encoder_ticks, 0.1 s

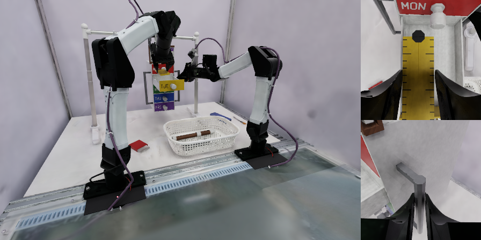R joints 18 91 62 29 -26 0, 447 -80 286, 72 70 1, 70 -72 0, 12. L joints -51 100 125 -70 -37 -37, 322 51 356, 82 -5 -57, -1 -100 8, 43. Camera -499 243 456, 86 -30 -40, -33 -94 0
2258,3082,2758,2381,1753,2050,12,1468,3190,3473,1250,1626,1631,43

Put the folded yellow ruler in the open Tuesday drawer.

2258,3082,2758,2381,1753,2050,0,1453,3217,3520,1245,1610,1623,0
